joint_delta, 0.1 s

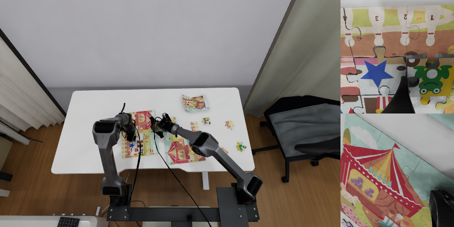R joints 50 156 -126 -3 34 108, 395 163 16, 31 36 -88, -75 -47 -46, 0. L joints -2 123 -63 3 33 -102, 348 293 19, 0 0 -100, 99 12 0, 58. Camera -142 33 1144, 50 2 -87, -1 -100 -2

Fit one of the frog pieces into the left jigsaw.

R501506515497480504500 L500504502500495500498
